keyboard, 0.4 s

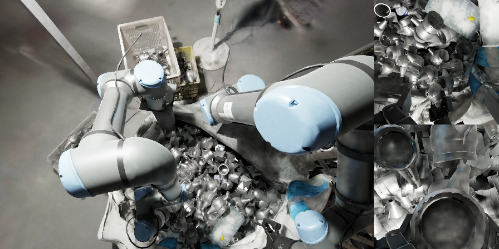R -91 1076 -152, 25 96 14, -73 9 68, 81. L 272 814 -220, -43 90 6, -15 0 -99, 88. Camera 1542, 0 96 28, 100 0 0

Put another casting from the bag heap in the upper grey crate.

R> d1 r47 w1 x40 L> x1
